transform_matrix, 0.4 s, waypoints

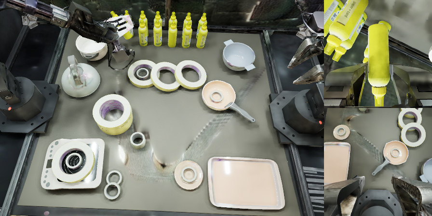R -3 -323 267, -2 51 -86, 100 4 0, 42. L 319 176 109, 79 -11 -61, -18 90 -39, 29. Camera -368 2 730, 48 0 -88, 4 -100 2
right matrix: -0.033 0.999 -0.020 -0.003 0.861 0.038 0.507 -0.323 0.507 -0.001 -0.862 0.267; gripper: 0.042
left matrix: -0.589 -0.176 0.789 0.319 -0.414 0.904 -0.109 0.176 -0.694 -0.391 -0.605 0.109; gripper: 0.029

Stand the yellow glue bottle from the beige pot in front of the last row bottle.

right matrix: -0.032 0.999 -0.020 -0.003 0.862 0.038 0.506 -0.324 0.506 -0.001 -0.862 0.267; gripper: 0.044
left matrix: -0.560 0.234 0.795 0.327 0.119 0.972 -0.202 0.156 -0.820 -0.018 -0.572 0.087; gripper: 0.019
